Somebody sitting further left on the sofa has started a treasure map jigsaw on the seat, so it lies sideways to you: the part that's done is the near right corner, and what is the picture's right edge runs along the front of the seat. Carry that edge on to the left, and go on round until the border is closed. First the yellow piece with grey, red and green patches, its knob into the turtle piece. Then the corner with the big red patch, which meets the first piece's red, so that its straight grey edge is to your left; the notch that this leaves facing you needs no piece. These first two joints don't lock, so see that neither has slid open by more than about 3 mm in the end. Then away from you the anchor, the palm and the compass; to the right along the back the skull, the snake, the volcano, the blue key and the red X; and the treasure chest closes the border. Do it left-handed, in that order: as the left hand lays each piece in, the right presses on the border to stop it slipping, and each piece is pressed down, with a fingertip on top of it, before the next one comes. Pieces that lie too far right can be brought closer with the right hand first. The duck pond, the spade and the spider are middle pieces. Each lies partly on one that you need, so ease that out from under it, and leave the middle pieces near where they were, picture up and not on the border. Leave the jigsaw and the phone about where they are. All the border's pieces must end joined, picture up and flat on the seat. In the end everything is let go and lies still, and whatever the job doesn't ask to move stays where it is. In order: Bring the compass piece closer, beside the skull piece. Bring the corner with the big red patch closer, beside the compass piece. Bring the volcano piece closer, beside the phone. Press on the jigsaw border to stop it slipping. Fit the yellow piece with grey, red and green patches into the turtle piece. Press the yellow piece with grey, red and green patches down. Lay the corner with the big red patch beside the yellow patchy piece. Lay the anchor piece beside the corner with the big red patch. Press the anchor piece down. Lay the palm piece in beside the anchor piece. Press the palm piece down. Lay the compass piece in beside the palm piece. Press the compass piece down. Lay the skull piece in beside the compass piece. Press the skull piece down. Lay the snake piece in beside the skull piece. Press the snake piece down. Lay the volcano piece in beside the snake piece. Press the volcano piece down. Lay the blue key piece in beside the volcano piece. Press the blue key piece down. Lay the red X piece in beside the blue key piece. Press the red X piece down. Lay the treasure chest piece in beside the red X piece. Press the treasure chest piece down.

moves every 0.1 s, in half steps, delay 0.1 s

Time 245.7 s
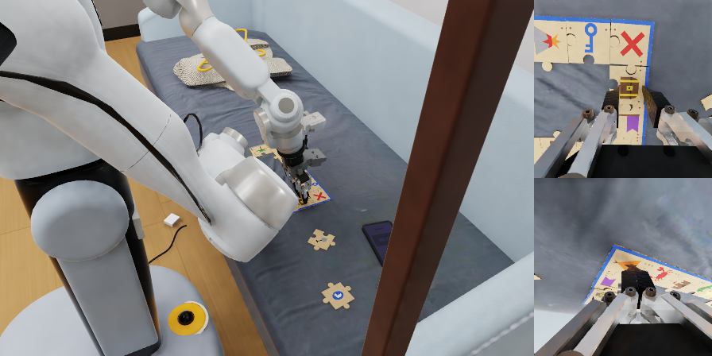C540 R494703462529588537421500562000e490598354 L519700471520598509545499411038e441574503

L482500496504502495516
L490500497501500498506
L495500502
L496500503
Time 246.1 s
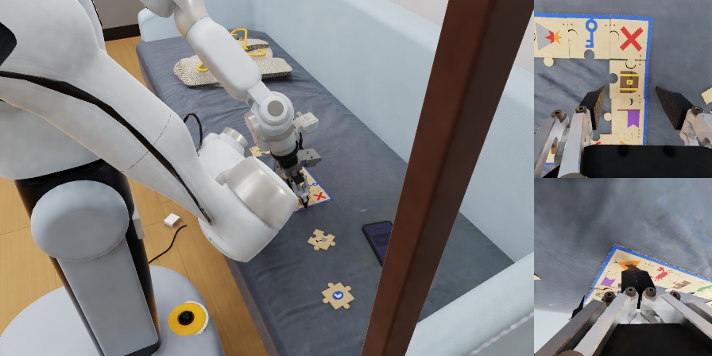C540 R494703462529588537421500562000e490598354 L517700471523597510544499410063e439574505

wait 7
L500506500
L500512500
L500516500
L501514498
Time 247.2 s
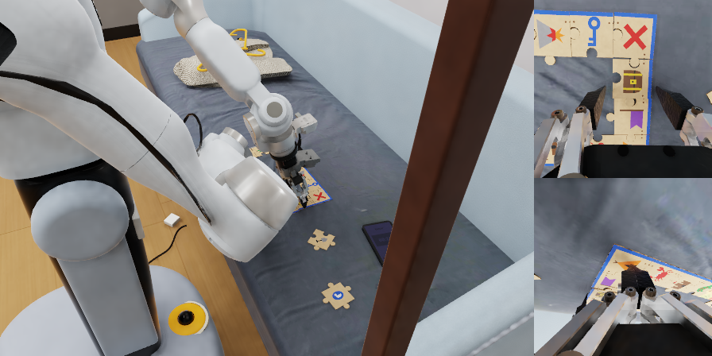C540 R494703462529588537421500562000e490598354 L516702471523597511544499410063e439575505

L501506498
hold
L504500497
L504500497
L502500496
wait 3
L501500498500500500476
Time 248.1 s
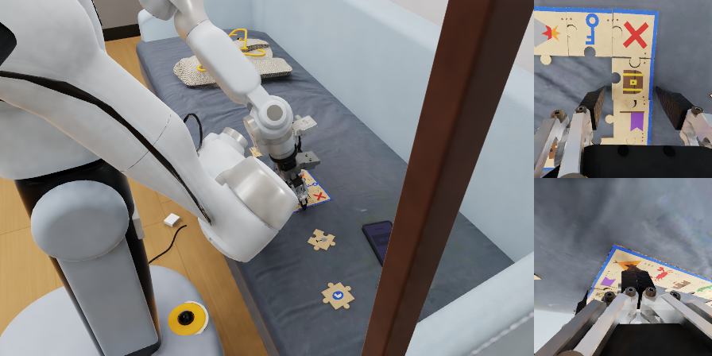C540 R494703462529588537421500562000e490598354 L516703471523597511544499410063e439576504

L501500498500500500476
L500500500500500500482
L498500504502500501490
L498500504502500501490
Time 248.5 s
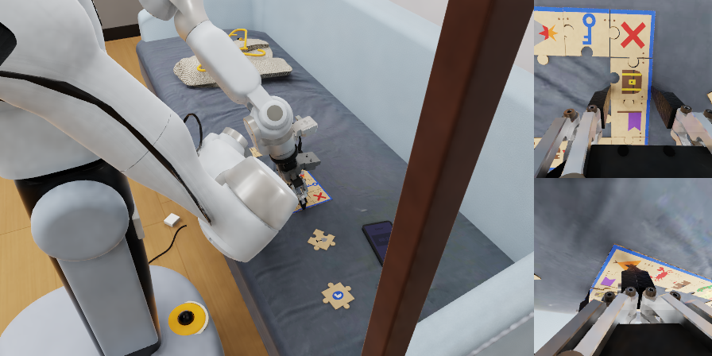C540 R494703462529588537421500562000e490598354 L516703470523597510544499410050e439576504

L498500504500500500490
L499498502
L499496502
L500494500
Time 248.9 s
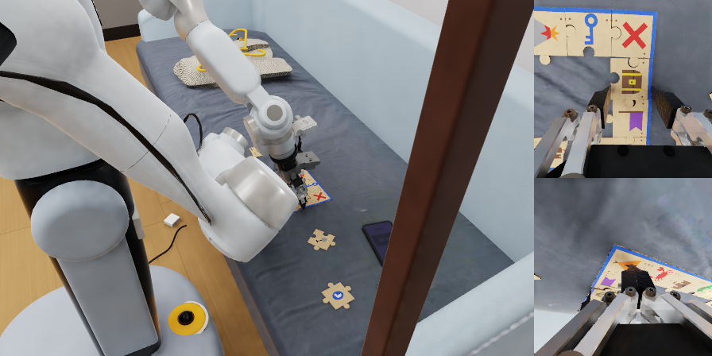C540 R494703462529588537421500562000e490598354 L516703471523597511544499410050e439575504

L503492499
L503492499
L503494499
hold
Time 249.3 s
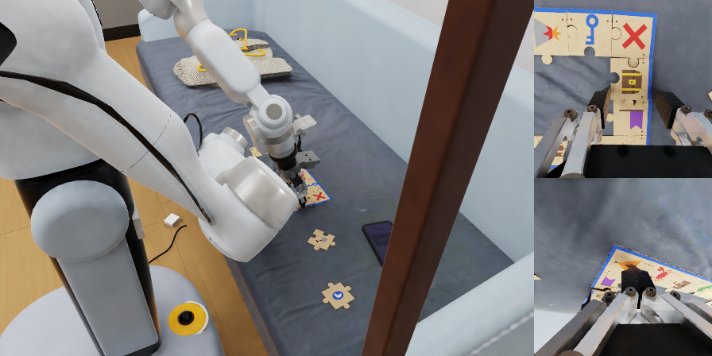C540 R494703462529588537421500562000e490598354 L516702471523597511544499410050e439575504

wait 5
L500500500498504504490
L499498502497508505490
L503500504499506502490
L501504503
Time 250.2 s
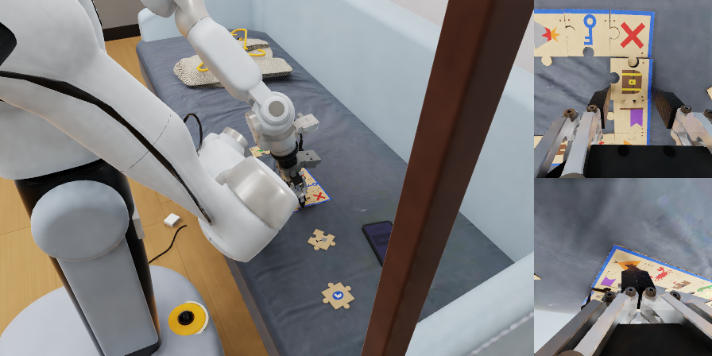C540 R494703462529588537421500562000e490598354 L516701471521597509541499409050e440574505

L497506501
L498504499
L498504499
L498504499
L498504499
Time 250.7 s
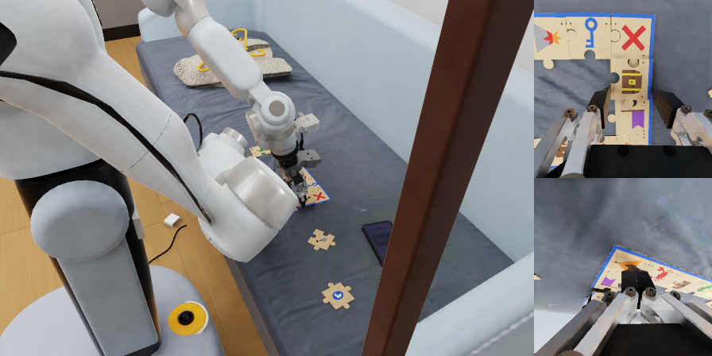C540 R494703462529588537421500562000e490598354 L516702471522597509541499409050e440574505

hold
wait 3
L498498499
L498496499
hold
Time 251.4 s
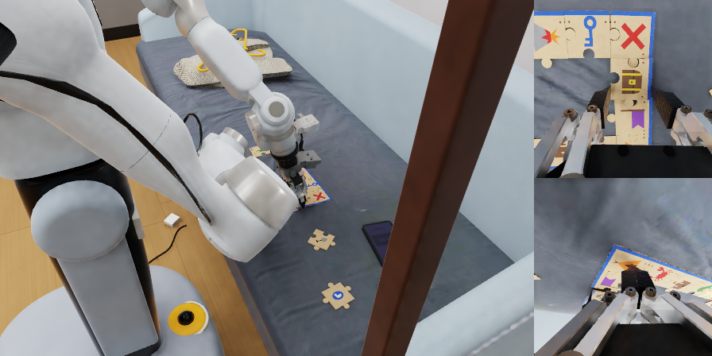C540 R494703462529588537421500562000e490598354 L516702471522597509540499409050e440574505

hold
L500500504
L501502503
hold
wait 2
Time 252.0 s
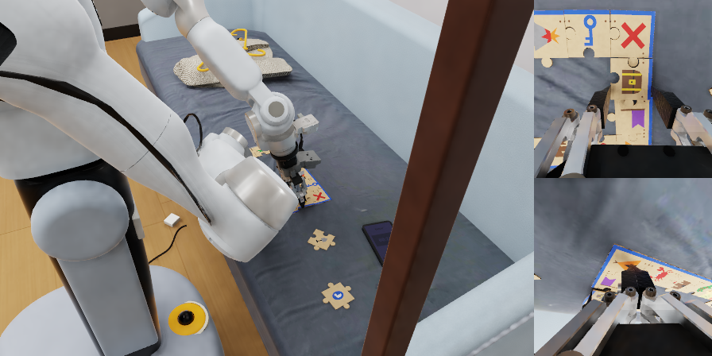C540 R494703462529588537421500562000e490598354 L516702471522597509541499409050e440574505

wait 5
L500502500
R500502500 L500504500
hold
hold
L503500499500498500490
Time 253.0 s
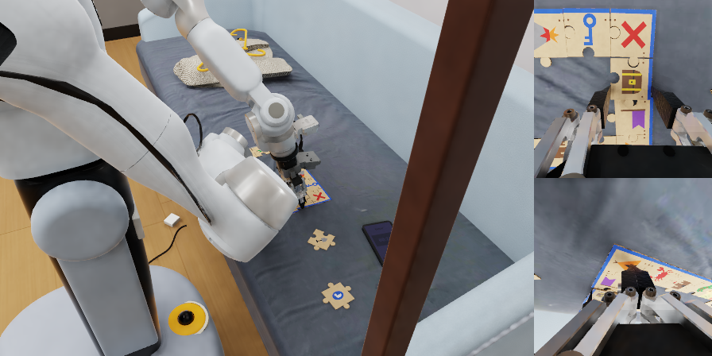C540 R494703462529588537421500562000e490598354 L516702471521597509541499409050e440575504

hold
L504500497499496502490
L504500497499494502490
L504500497
L504500497500494500490
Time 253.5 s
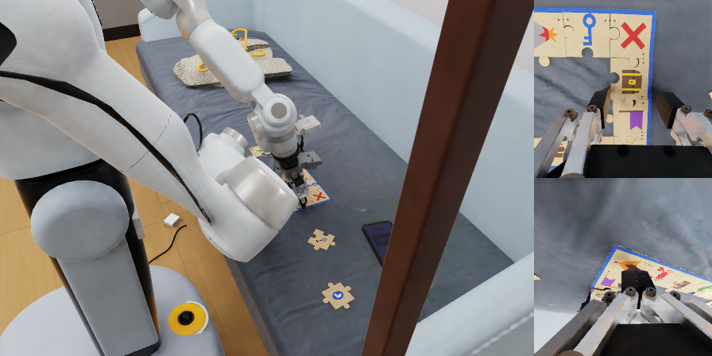C540 R494703462529588537421500562000e490598354 L516703471521597509543500410050e440575504

hold
hold
hold
hold
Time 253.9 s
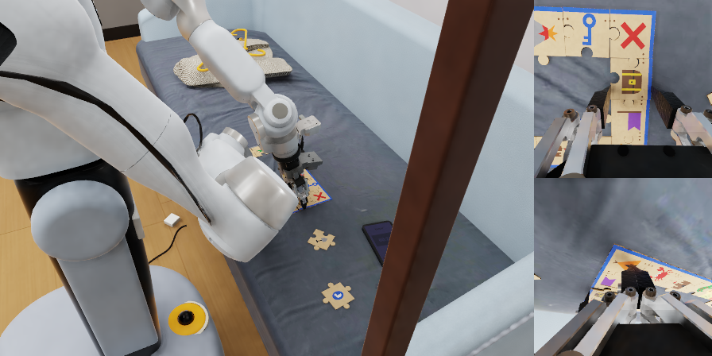C540 R494703462529588537421500562000e490598354 L517703471520597510545500411050e441575503

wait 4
L500500500500500500514
L500500500500500500511
L500500500500500500508
hold
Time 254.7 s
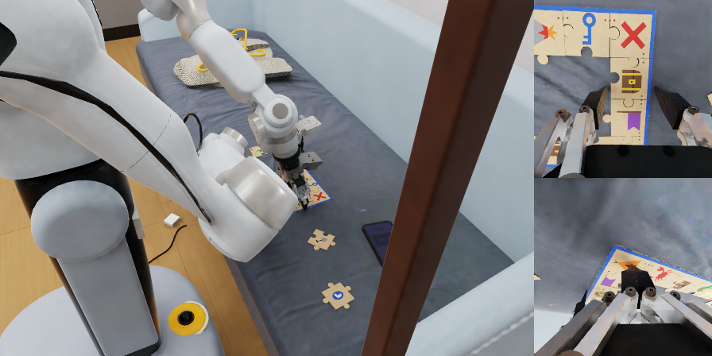C540 R494703462529588537421500562000e490598354 L517703470520597510545500411060e441575503

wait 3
L500492500
L500486500
L507488503501500498460
L514494509501500498460
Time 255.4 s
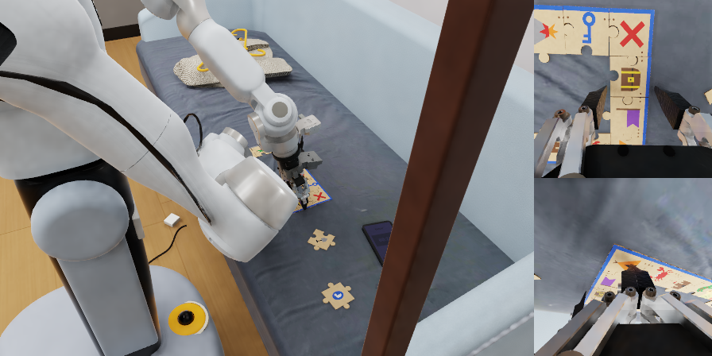C540 R494703462529588537421500562000e490598354 L516701470520597510545500411055e441575503

L512502508500500500468
L513504506500502500488
L508504502
L504502502
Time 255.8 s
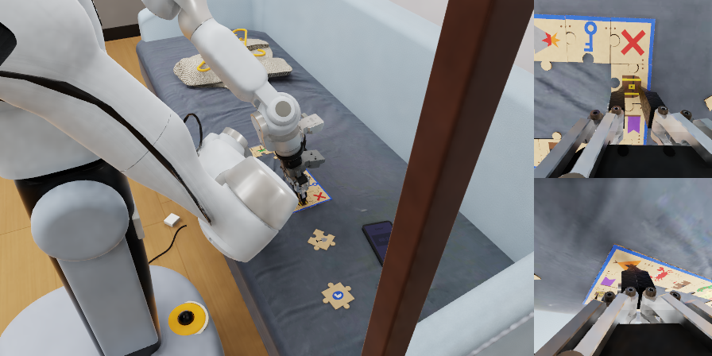C540 R494703462529588537421500562000e490598354 L518702471520597510545500411019e441575503

L500504500
L500506500
L498504499
hold
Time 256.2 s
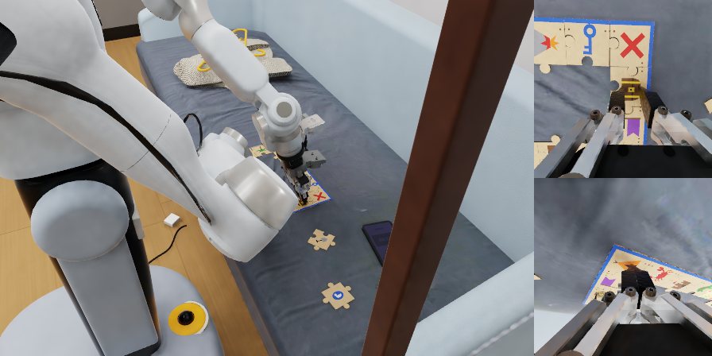C540 R494703462529588537421500562000e490598354 L519702472521597510545500411019e442575502

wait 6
R500492500 L498496499
R500482500 L498490499
R506448483502500501540 L489452514497500505540
R515414469502500501540 L482418532495498511540
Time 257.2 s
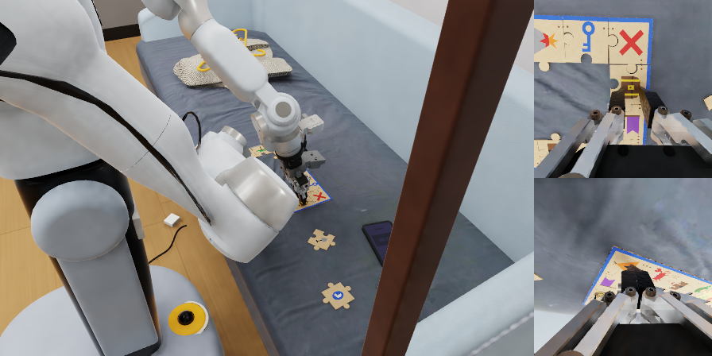C540 R493701461529589536421500562004e491597352 L517701471519598509544500410024e441574504

R521400461503500499540 L485402553494498508540
R519396465503500499540 L481406557494500508540
R517398461503500499540 L469418565496498509537
R520398463504500497540 L469420567497498507524
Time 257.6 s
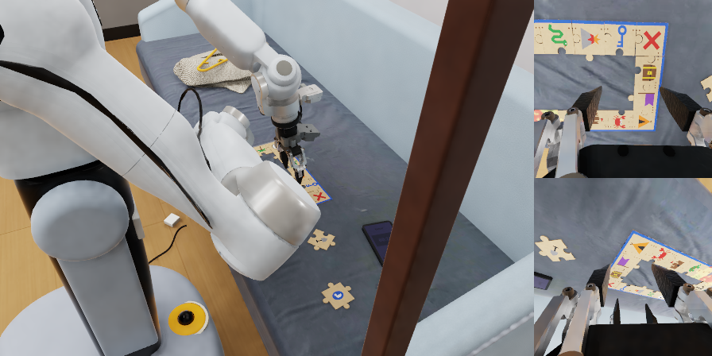C540 R496684452528589536421500562060e496591341 L511685480511599505544500410080e435563515

R514436480503500499530e523466471 L469432563497498505510
R508472497503500499517e514480494 L474442558498498504500
R505492503501500498506 L476452549498500504500e479444530
R504496502 L477454551498500504500e481440526
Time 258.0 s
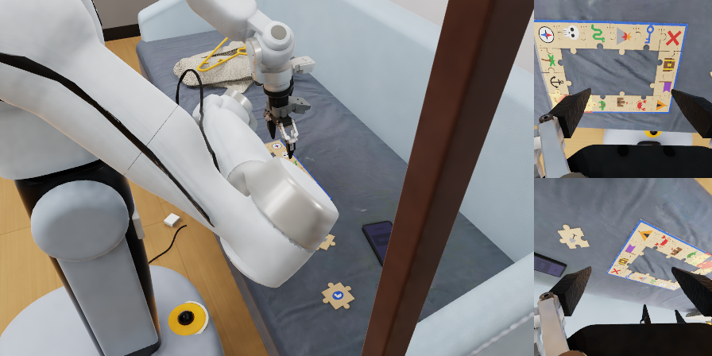C540 R497674448529588537422500562096e500586336 L504673491506600502545500411096e428554523

R503494504 L476454555498500504500
R503494504 L475458552498498504500
R501496503 L487472531
L490478524499500502500e494466508
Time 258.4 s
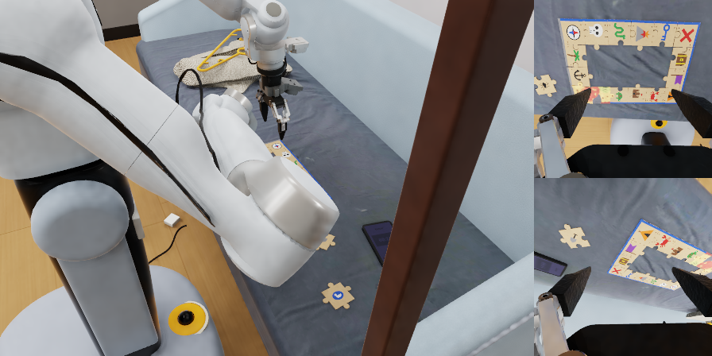C540 R498673448529588537422500562097e500586336 L499666501503600501545500411096e423546528

L487480523e497462507
L490478531
L490482524499500502500
L492486516
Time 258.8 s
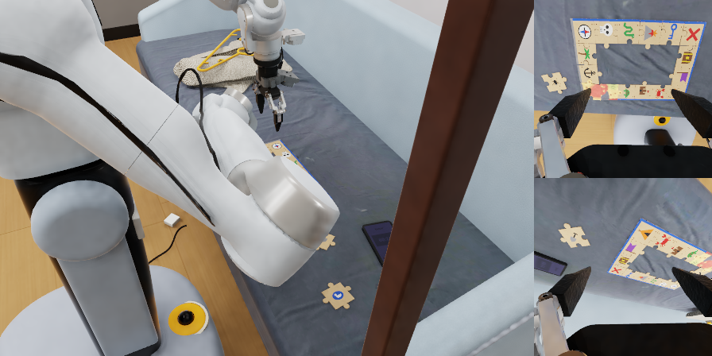C540 R498673448529588537422500562097e500586336 L496662505501600500544500410096e421540529

L497486514e501474503
L497488514e504470502
L497486514
L497488512500500500500
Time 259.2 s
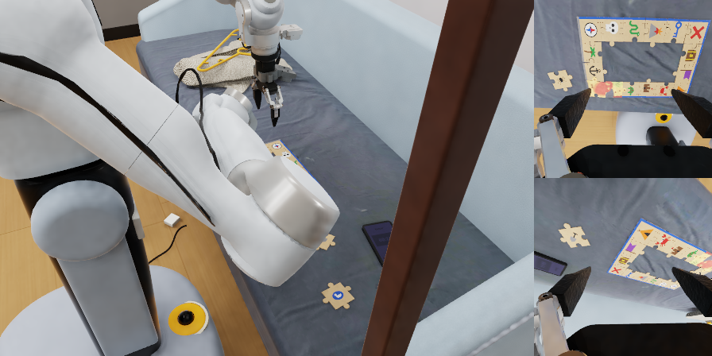C540 R498673448529588537422500562097e500586336 L494661508500600500544500410096e421537530

L497490510
L501492507e507484499
L503494504e508484497
L505496503
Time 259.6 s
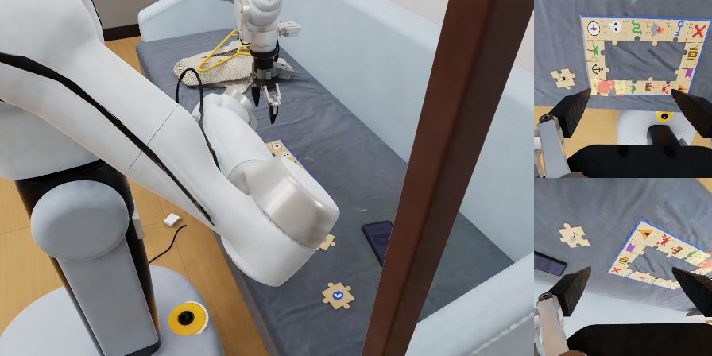C540 R498673448529588537422500562097e500586336 L493660509500600499544499410096e420535530

L504496500
L504496500
L504496500
L504498500
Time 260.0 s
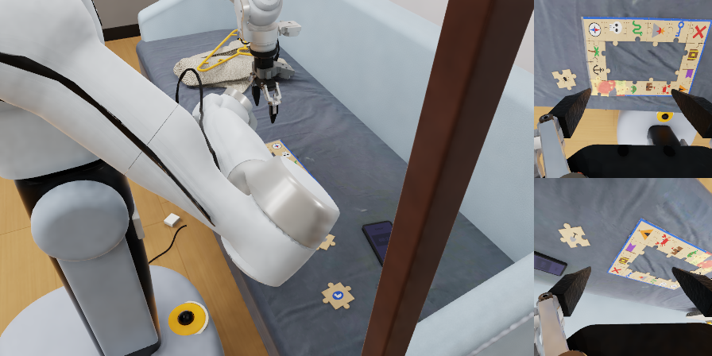C540 R498673448529588537422500562097e500586336 L493659509500600499544500410096e421534530

hold
hold
hold
hold
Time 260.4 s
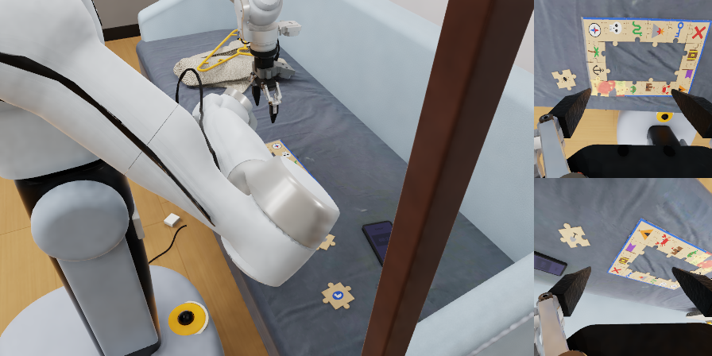C540 R498673448529588537422500562097e500586336 L493659509500600499544499410096e421534530

hold
hold
hold
hold
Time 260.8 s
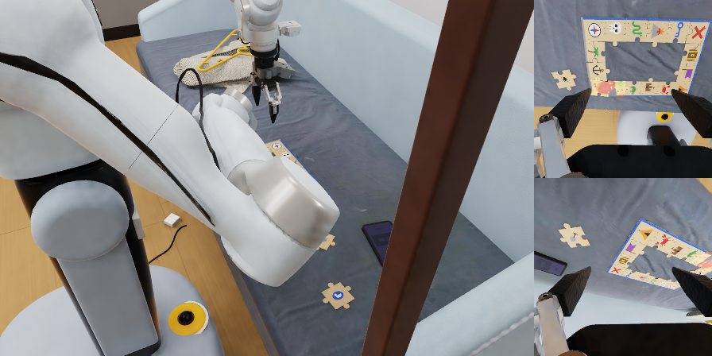C540 R498673448529588537422500562097e500586336 L493659509500600499544499410096e421534530

done
